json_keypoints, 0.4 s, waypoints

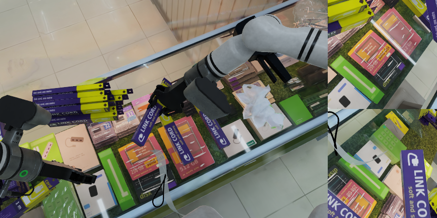R 393 -65 91, 15 62 -77, 68 50 54, 26. L 301 155 124, -12 -38 -92, -71 -62 35, 42. Camera 118 43 743, 37 -18 -91, -43 -90 0
{"right": {"points": [374.7, -139.2, 182.9, 377.0, -75.9, 78.4, 408.4, -53.1, 103.0]}, "left": {"points": [315.8, 200.0, 234.0, 279.2, 135.6, 134.7, 322.8, 173.6, 113.2]}}

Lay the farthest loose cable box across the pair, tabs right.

{"right": {"points": [384.0, -164.9, 182.5, 387.9, -117.9, 71.7, 406.6, -112.5, 76.5]}, "left": {"points": [318.5, 287.6, 224.5, 290.6, 237.7, 114.5, 347.4, 262.0, 106.7]}}
